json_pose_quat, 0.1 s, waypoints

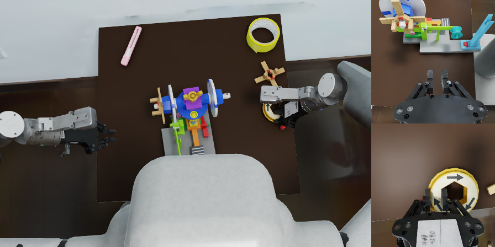R 392 -253 39, 3 40 -92, 99 -10 -2, 17. L 308 201 192, 9 -78 -62, -99 -12 0, 13. Camera 10 23 1291, 28 -1 -96, -3 -100 0
{"right": {"position": [0.392, -0.253, 0.039], "rotation": [0.142, -0.728, -0.655, -0.145], "gripper": 0.017}, "left": {"position": [0.308, 0.201, 0.192], "rotation": [0.291, 0.673, -0.596, 0.327], "gripper": 0.013}}

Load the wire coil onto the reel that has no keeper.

{"right": {"position": [0.400, -0.240, 0.061], "rotation": [0.188, -0.780, -0.570, -0.178], "gripper": 0.003}, "left": {"position": [0.308, 0.201, 0.191], "rotation": [0.288, 0.675, -0.598, 0.323]}}
